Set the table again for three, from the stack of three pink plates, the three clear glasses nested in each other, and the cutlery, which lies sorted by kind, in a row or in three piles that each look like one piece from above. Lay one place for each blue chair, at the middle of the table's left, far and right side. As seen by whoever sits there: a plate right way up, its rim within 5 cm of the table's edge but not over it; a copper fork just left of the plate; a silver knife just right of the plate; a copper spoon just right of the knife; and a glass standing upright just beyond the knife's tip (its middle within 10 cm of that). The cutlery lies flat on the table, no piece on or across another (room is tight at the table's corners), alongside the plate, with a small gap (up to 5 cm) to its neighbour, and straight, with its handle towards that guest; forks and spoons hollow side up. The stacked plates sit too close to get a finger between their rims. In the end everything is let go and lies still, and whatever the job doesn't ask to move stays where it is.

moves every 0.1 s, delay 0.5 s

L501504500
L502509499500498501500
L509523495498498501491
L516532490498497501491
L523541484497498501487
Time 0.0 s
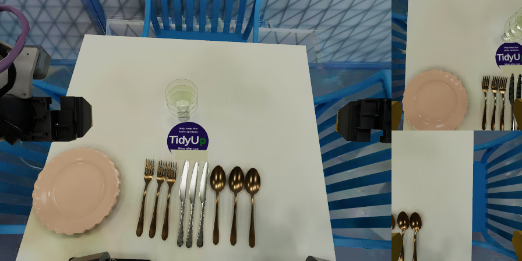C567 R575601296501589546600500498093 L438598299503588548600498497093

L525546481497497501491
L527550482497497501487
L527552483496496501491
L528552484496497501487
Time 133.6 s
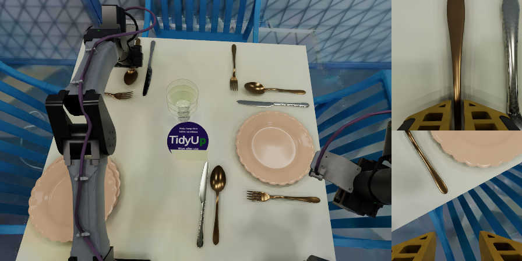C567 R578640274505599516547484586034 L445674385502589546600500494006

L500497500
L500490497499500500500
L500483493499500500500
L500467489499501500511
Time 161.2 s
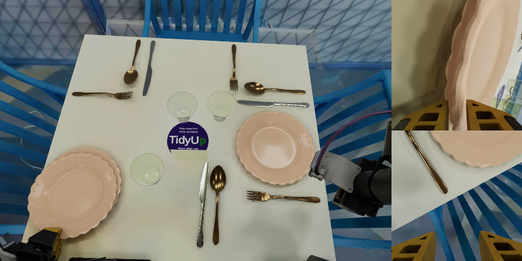C567 R578640274505599516547484586034 L414668253519563575511423562010

L499494497497501501495
L499494497497501501495
L498495497497502501495
L499496497498502501495
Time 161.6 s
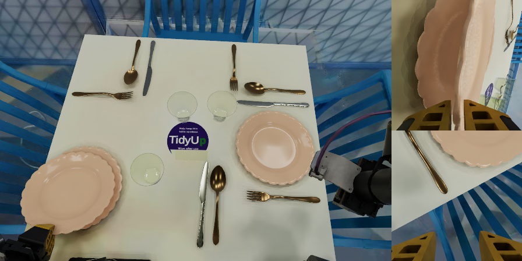C567 R578640274505599516547484586034 L413660255518561578512420560006

L500499497
L502500498
L502501498
L502501498
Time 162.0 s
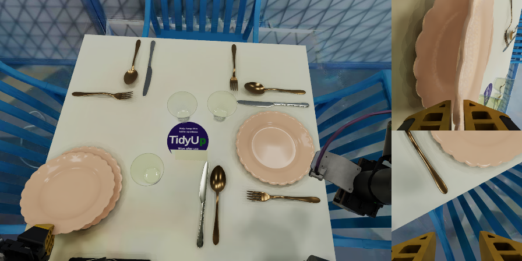C567 R578640274505599516547484586034 L413659255518561577512421560006

L502501498
L501501498
L501502498
L501502499
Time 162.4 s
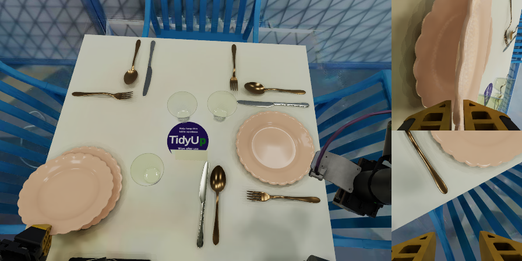C567 R578640274505599516547484586034 L412658254518561577512421560006

L501502499
L501502499
L500502499
hold
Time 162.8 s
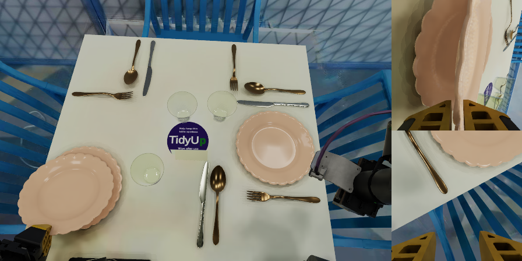C567 R578640274505599516547484586034 L413658254518562577512421560005

L506491501500500497496
L511480502500500493496
L511460503501498492496
L508443505502496492496
L507433517503494492496
L510430529505492491496
